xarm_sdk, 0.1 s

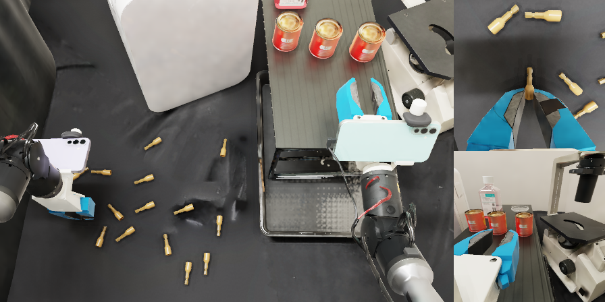R 469 -281 231, 99 -7 -13, -8 -100 -5, 27. L 267 275 23, 1 -3 -100, -2 -100 3, 11. Camera 47 -20 886, 40 -1 -92, 1 -100 2
right.set_servo_cartesian([468.7, -281.2, 231.3, -160.1, -82.2, -24.1])
right.set_gripper_position(165)
left.set_servo_cartesian([266.7, 275.4, 22.9, 178.4, -0.5, -1.0])
left.set_gripper_position(66)

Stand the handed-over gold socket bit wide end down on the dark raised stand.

right.set_servo_cartesian([438.6, -259.0, 230.7, -160.4, -76.7, -21.4])
right.set_gripper_position(162)
left.set_servo_cartesian([271.4, 250.7, 57.5, 174.4, -8.1, -8.6])
left.set_gripper_position(0)
